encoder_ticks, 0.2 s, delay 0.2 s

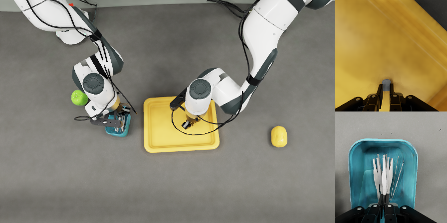R joints 23 27 7 -121 -4 145 40, 482 -228 44, -5 0 -100, -12 -99 1, 6. L joints -22 42 -18 -100 19 140 84, 516 108 22, 0 0 -100, -71 70 0, 15. Camera 838 36 1053, -34 -4 -94, 0 100 -4
2310,2351,2122,668,2007,3699,2508,6,1798,2530,1844,912,2262,3639,3007,15

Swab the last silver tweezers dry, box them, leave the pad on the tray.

2308,2350,2123,664,2008,3702,2505,2,1801,2529,1842,910,2261,3640,3008,6
